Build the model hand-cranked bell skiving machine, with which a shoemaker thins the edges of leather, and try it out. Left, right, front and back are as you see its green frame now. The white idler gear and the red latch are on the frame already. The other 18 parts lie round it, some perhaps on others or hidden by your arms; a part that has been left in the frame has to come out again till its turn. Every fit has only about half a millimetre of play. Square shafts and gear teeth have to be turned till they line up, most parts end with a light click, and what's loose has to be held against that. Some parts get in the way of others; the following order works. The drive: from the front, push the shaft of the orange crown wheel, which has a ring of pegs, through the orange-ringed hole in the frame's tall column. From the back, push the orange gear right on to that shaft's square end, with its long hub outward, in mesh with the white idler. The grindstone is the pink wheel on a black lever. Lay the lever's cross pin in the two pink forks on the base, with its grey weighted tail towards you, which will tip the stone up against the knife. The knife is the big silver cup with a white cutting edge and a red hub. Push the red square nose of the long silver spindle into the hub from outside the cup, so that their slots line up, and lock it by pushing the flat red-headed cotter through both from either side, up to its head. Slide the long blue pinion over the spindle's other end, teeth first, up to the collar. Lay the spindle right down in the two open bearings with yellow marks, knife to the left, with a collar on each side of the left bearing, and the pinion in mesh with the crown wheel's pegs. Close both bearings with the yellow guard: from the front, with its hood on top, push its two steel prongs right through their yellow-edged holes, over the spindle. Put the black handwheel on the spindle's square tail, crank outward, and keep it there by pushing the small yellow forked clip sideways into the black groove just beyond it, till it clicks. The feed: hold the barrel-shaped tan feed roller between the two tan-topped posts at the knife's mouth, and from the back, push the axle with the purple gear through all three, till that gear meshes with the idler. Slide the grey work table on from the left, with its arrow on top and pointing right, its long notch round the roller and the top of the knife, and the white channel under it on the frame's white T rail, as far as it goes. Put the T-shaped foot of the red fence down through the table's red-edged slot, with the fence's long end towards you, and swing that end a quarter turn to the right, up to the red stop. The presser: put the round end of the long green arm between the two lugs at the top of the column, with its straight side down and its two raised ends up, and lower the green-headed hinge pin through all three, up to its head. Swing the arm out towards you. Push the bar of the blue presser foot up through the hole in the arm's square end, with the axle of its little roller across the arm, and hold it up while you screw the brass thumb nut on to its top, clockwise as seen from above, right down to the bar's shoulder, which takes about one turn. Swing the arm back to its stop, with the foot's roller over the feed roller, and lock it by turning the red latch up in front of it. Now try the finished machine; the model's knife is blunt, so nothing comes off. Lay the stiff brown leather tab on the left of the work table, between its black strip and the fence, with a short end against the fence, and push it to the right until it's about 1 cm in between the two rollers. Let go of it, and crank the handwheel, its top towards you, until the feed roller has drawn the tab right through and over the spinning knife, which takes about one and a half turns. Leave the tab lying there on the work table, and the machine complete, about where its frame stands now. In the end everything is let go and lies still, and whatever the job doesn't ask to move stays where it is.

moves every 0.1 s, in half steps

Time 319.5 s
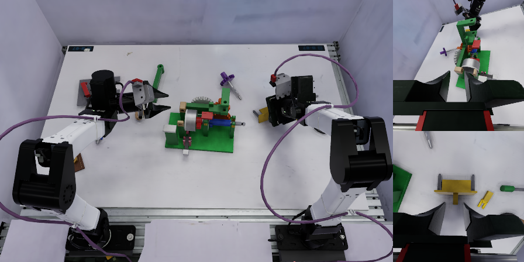C561 R564728391476578558593501537043 L476690383595518526519532407034

R498518515
R498512512
R497514510
R497516510
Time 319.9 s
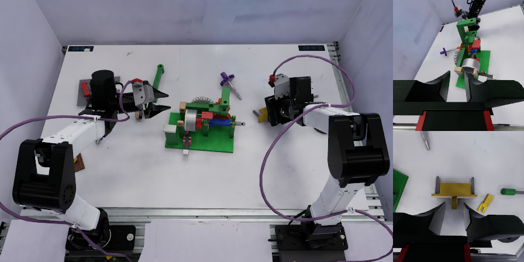C561 R563731393476577559593500537043 L476690383595518526519532407034

R498518508
R497514505
R498508503
hold
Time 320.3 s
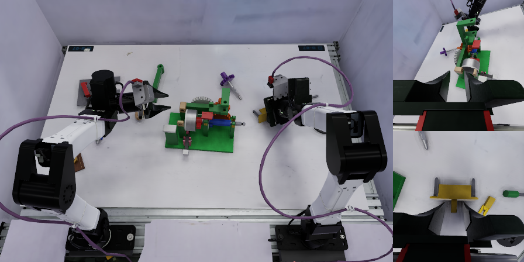C561 R563733394476577559593500537043 L476690383595518526519532407034

hold
hold
hold
R499504497
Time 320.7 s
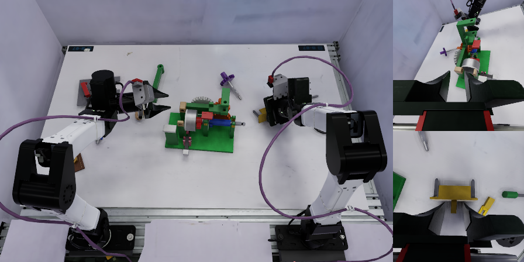C561 R563732394476577560593500537043 L476690383595518526519532407034

R500504496500500500460
R500502496500500500460
R501502498500500500469
R501500498500500500489
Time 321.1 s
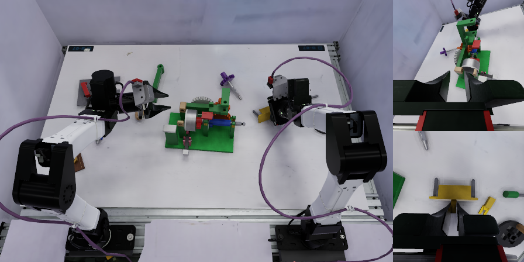C561 R563733394476576560593500537012 L476690383595518526519532407034

R501500498500500500489
R501500498500500500489
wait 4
R501490498
R501480498
R500452500
R499422502
R498380512
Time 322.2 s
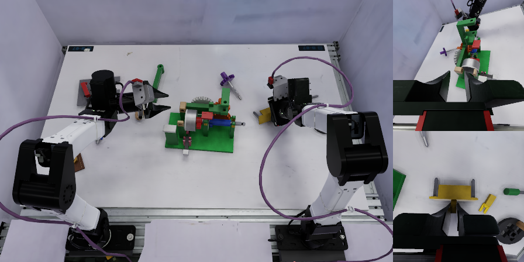C561 R563731392477579557593500537012 L476690383595518526519532407034

R495342529
R495360534508500502490
R495358529508500502490
R495366518
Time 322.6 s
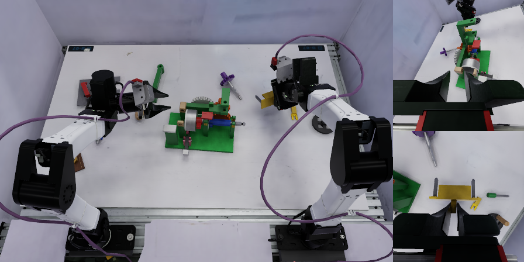C561 R563714398477577560593499537012 L476690383595518526519532407034

R495350513
R494326519
R491326504
R486336483495502502490
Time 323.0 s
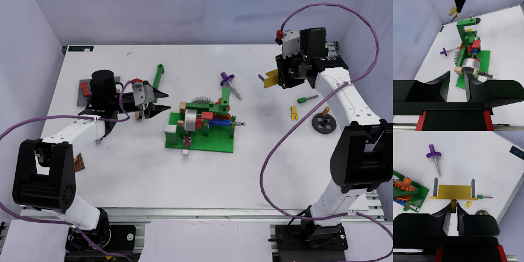C561 R563690403477574563593498537012 L476690383595518526519532407034

R468362455486506501490
R450380433481512501490
R437426421476518498490
R432460416474522497490
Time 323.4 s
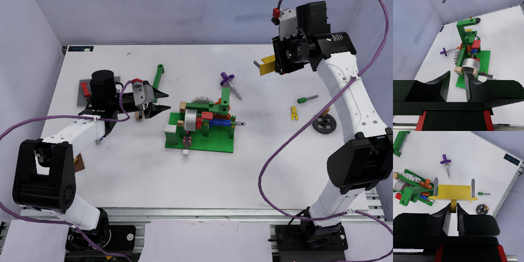C561 R553671397478576561593499536012 L476690383595518526519532407034

R441478421475528495490
R444486428482532495490
R447484436490536494490
R446486437494536494490
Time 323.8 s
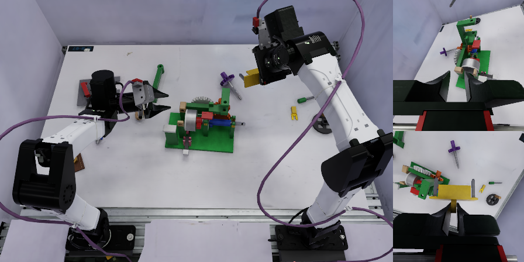C561 R541671386485583553596499529012 L476690383595518526519532407034

R469482457497530496490
R472482459505532496490
R471482458510534494490
R458484449513536493490
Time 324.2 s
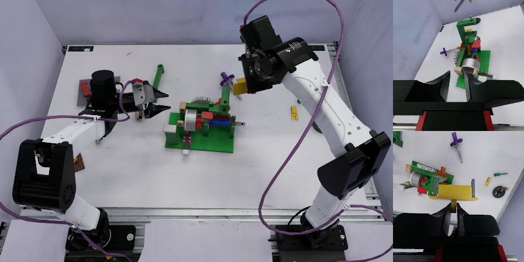C561 R533673379494584553598495519012 L476690383595518526519532407034

R466484454512528495490
R472486452515528497490
R481484453520532497490
R473486446525536496490
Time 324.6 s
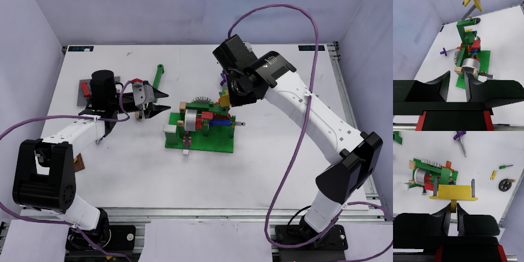C561 R524676371501583555599491512012 L476690383595518526519532407034

R477476459523528499490
R475480459529528502490
R484484459533530502490
R481488453537532503490
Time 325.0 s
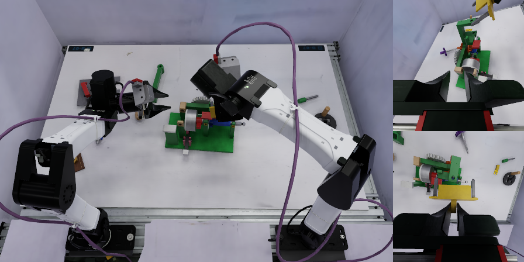C561 R517679362507579561599488504012 L476690383595518526519532407034

R462492449543526508490
R459498459548524513490
R473500471548526516490
R481512485546524517490
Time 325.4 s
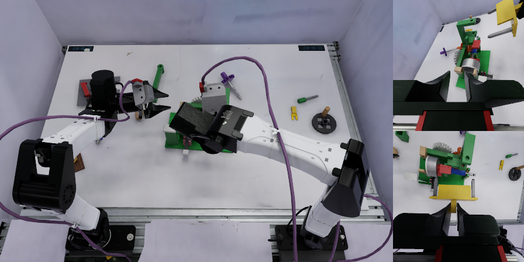C561 R509686351509570570599487500012 L476690383595518526519532407034

R486522497544520520490
R490528501539518520490
R495534509535514520490
R493534517532512520490
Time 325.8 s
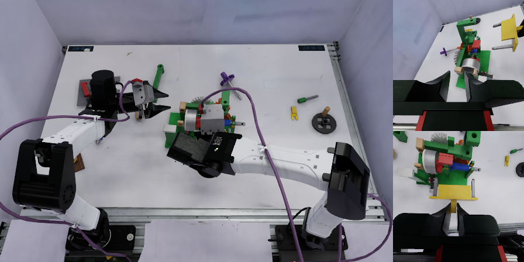C561 R508698348511563577599489495012 L476690383595518526519532407034

R498542520530510519490
R503538527529510518490
R504530530527510517490
R502516533527508517490
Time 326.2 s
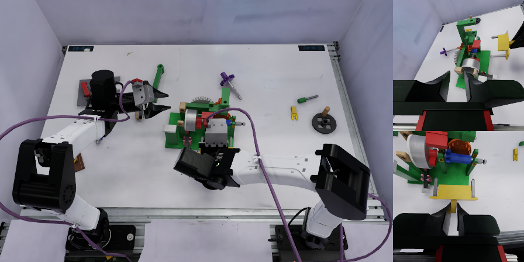C561 R510711348510560580600493493012 L476690383595518526519532407034

R504504534526508515490
R501490531524508511490
R505484535520508509490
R508480539518508505490
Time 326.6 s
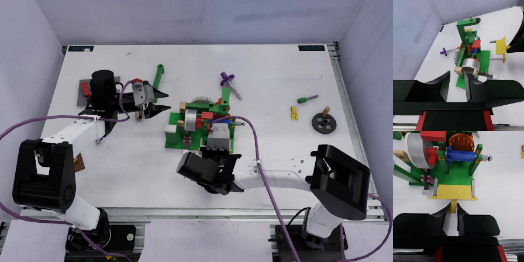C561 R509716349507557582600499493012 L476690383595518526519532407034

R515486538515508502490
R517486535514506499490
R515488531514506499490
R513486526513504498490
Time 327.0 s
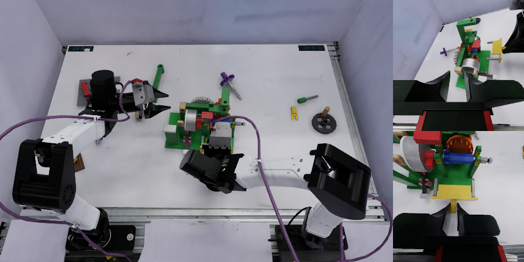C561 R510717352506555583600500492012 L476690383595518526519532407034

R513482530513506498490
R511478534513506498490
R512478532511506497490
R512480527511506497490
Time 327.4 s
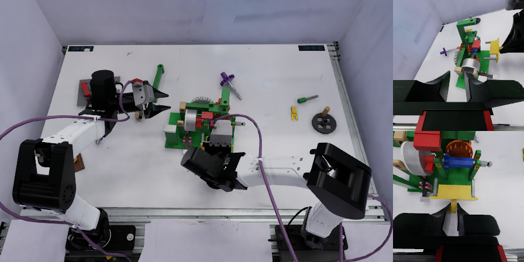C561 R510717354506554584600501492012 L476690383595518526519532407034

R512482520509506496490
R512484516508506498490
R512484516507506495490
R512484516507506495490
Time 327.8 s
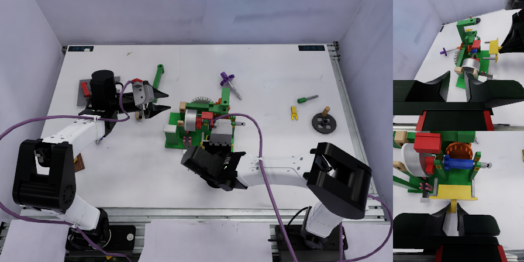C561 R511717355506554584600501492012 L476690383595518526519532407034

R511484513506506497490
R508486511506504497490
R503488506
R500490504
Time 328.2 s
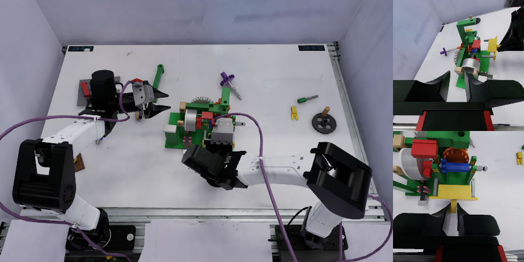C561 R512716356509551585599499490012 L476690383595518526519532407034

R498492503
R496494503
R495494502
R495494502
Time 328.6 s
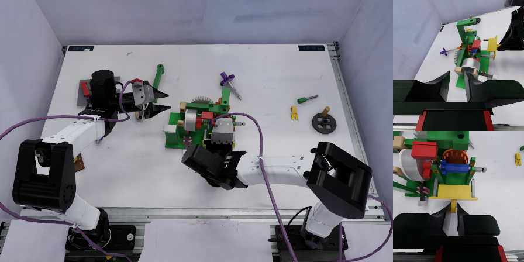C561 R512715356509551586599499490012 L476690383595518526519532407034

R495494502
hold
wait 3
R503502506
R505502512500502500490
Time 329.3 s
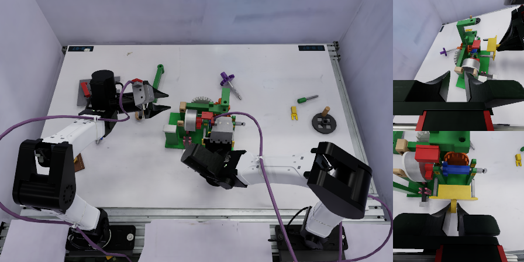C561 R512715357510551586599499489012 L476690383595518526519532407034

R506502515
R500502509
R495502504
R490502501
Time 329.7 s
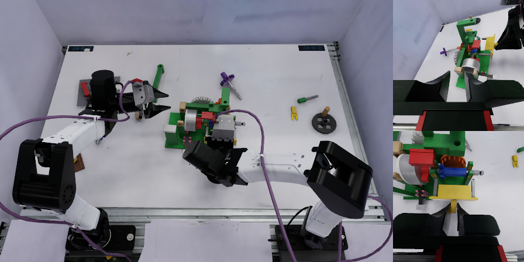C561 R514715358511551586599498488012 L476690383595518526519532407034

R490502501
R490502501
R490502501
R490502501
R492502502
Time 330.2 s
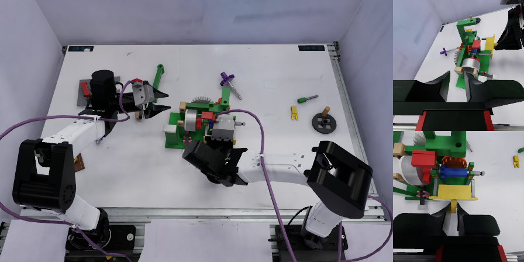C561 R513714358511550586599499488012 L476690383595518526519532407034

R494502503
R495504502
R496504503
R498506503
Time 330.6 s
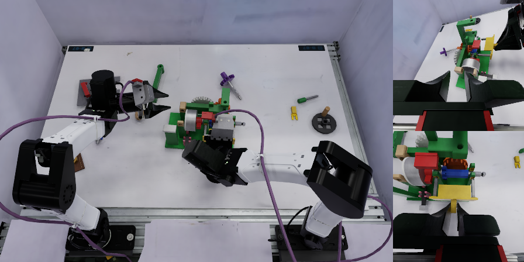C561 R512714359510550586599500489012 L476690383595518526519532407034

R499506502
R499506502
R499506502
R499506502
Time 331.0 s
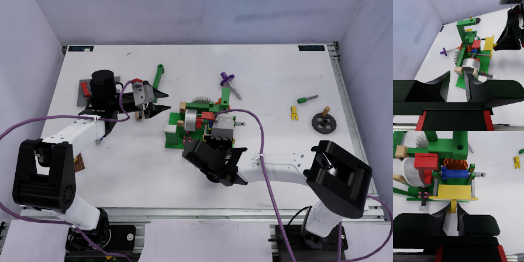C561 R512714359510550586599500488012 L476690383595518526519532407034

R499506502
R499504502
R497502501
R498502503
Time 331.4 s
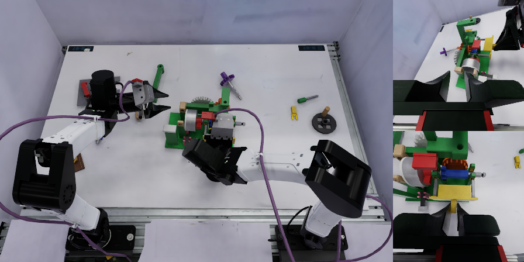C561 R512715360510550586599499489012 L476690383595518526519532407034

hold
hold
R501500503
hold
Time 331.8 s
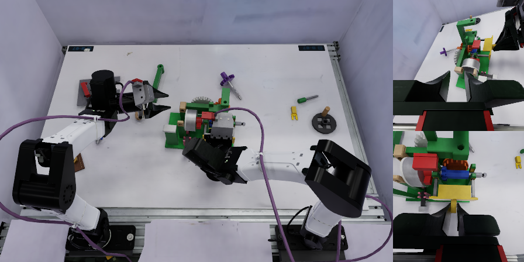C561 R512715360510551586599499489012 L476690383595518526519532407034

hold
R501500503
hold
R501500503
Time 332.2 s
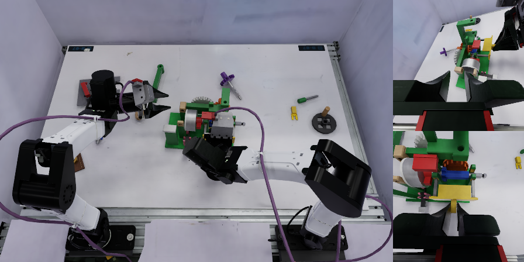C561 R512715360510551586599500489012 L476690383595518526519532407034

R501500503
R501500503
R501500503
hold
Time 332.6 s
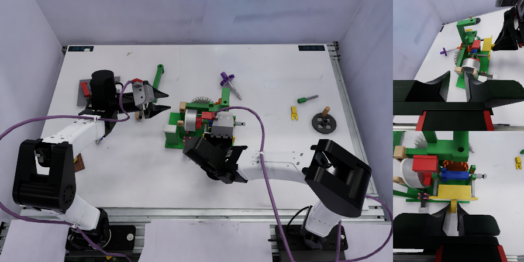C561 R512715361510551586599500489012 L476690383595518526519532407034

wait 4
R501500507
R500500512
R501500514
R503500515503500499490
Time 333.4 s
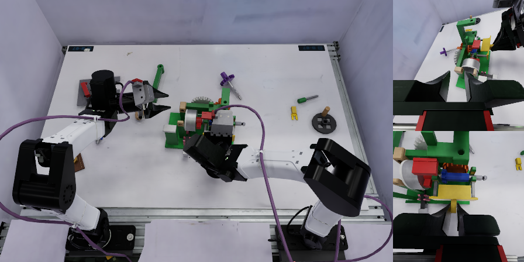C561 R512715362510551586599499489012 L476690383595518526519532407034

R502500517
R503500520
R502500517
R501500514
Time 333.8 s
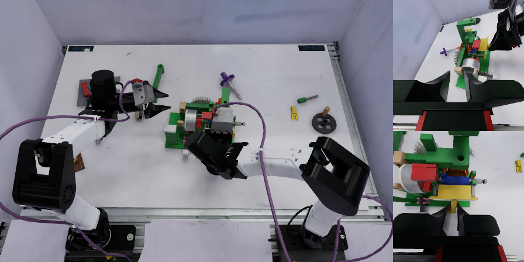C561 R513715365510550586599499489012 L476690383595518526519532407034

R500500512
R501500510
R501500507
R502500505
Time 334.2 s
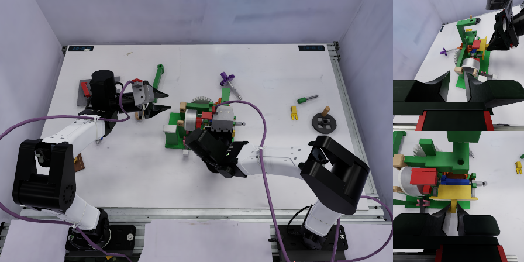C561 R513715366510550586599500489012 L476690383595518526519532407034

R502500505
R502500505
R501500507
R501500510
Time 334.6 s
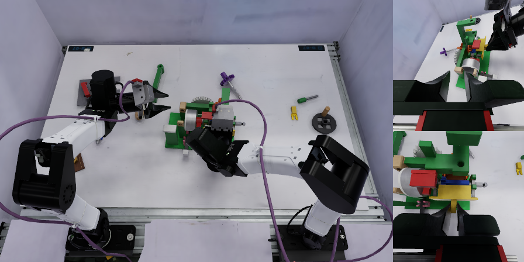C561 R513715367510550586599500489012 L476690383595518526519532407034

R501500514
R501500514
R502500517
R502500517
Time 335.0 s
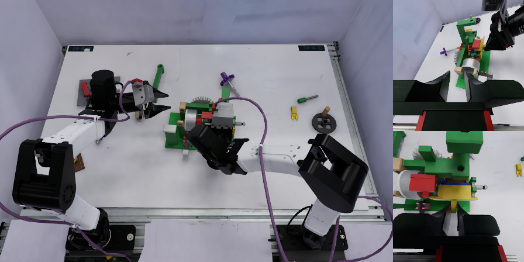C561 R513715369510550586599499489012 L476690383595518526519532407034

R502500517
R501500514
R502500513
R502498513
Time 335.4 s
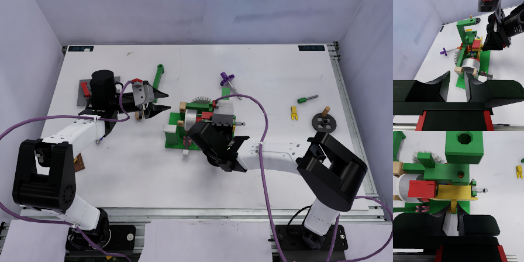C561 R513715371510550586599499489012 L476690383595518526519532407034

R501496510503500502490
R502494508
R502492508505502503490
R503492511505504503490
R503490511505504503490
R502490513507504504490
R503490511507504504490
R503490511507504504490
R503490511507504504490
R503490511507504504490
R503490511505504503490
R503490511505504503490
R503490511505504503490
R503490511505504503490
R501492507505502503490
R497494505
R497496501503500502490
R497498498502500501490
R497500498
R497500496500500500490
R497500496500500500523
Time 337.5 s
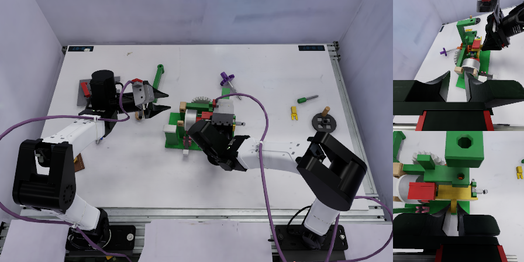C561 R513715371510550586599499489012 L476690383595518526519532407034

R497500496500500500523
R496500495500500500521
R499504493
R503506490
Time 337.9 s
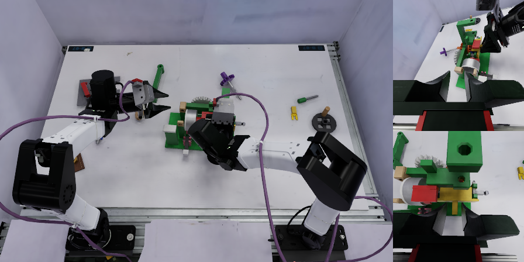C561 R513714372509549587599502489034 L476690383595518526519532407034

R501506489
R503506490
R502506492
R503506495
R498498495500500500500
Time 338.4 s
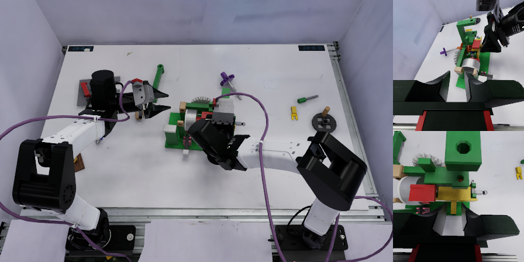C561 R514714372510549586599499489034 L476690383595518526519532407034

R494492494
R491488495503500504500
R490484497503500506500
R492486498503500506500
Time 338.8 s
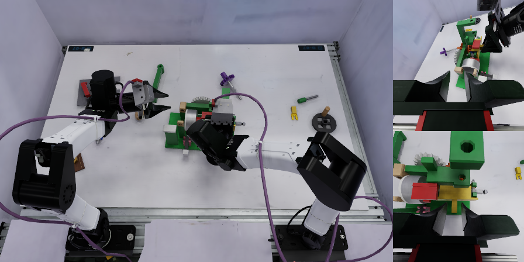C561 R513714371510549586599499489034 L476690383595518526519532407034

R494488499503500506500
R496488500502500505500
R496488500502500505500
R497478489
R496468479
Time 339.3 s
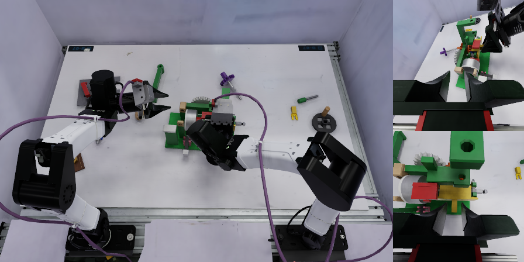C561 R513714371510550586599498489034 L476690383595518526519532407034

R504448468501500503500
R511426465501500503500
R541396475
R568380485
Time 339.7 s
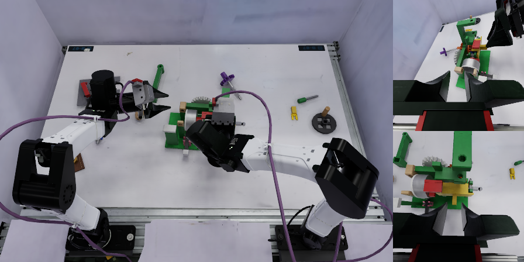C561 R514704366509550586600500490034 L476690383595518526519532407034

R594382491497504498500
R603392496492504493500
R599440516479502484505
R586488530467498477505
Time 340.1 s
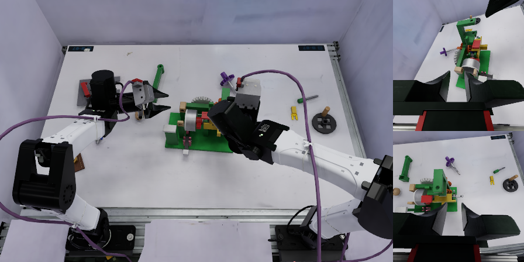C561 R528685369514548586599501483036 L476690383595518526519532407034

R569522536462494474500
R562540537458490477500
R557546537456488480500
R560542540456488484500
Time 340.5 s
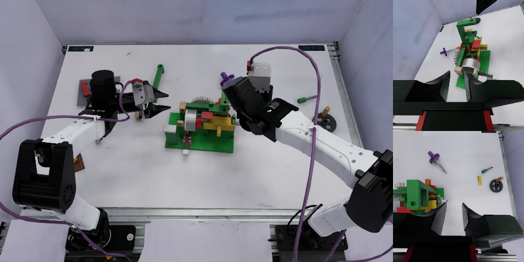C561 R540688377523560577597487481038 L476690383595518526519532407034

R563536542458490488505
R564536538458490493505
R566538534459488495500
R544532520467488498500
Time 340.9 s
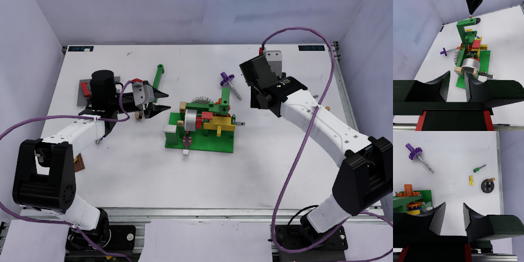C561 R552691384528570565596479481043 L476690383595518526519532407034

R546534517467486502500
R547536515468486505500
R561536523467488506500
R551532519474492506500
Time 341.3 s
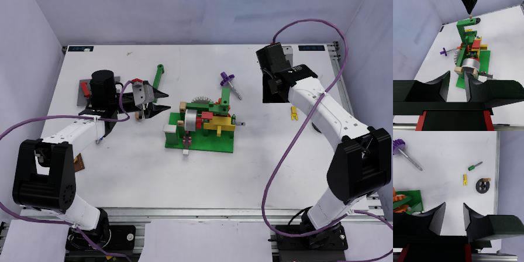C561 R563695388529578556596476483043 L476690383595518526519532407034

R549536514473490508506
R547536510473488512506
R561538514472488514505
R551532511477490512500
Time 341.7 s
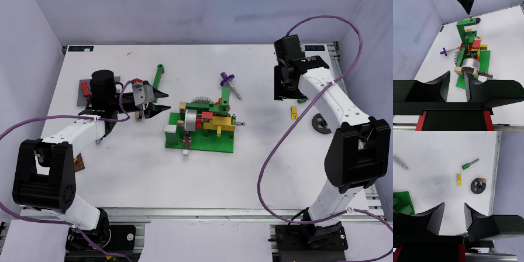C561 R573699391528584546596476484048 L476690383595518526519532407034

R550538505478490515500
R545540502479488518500
R556544506479488521500
R547536506483492518500
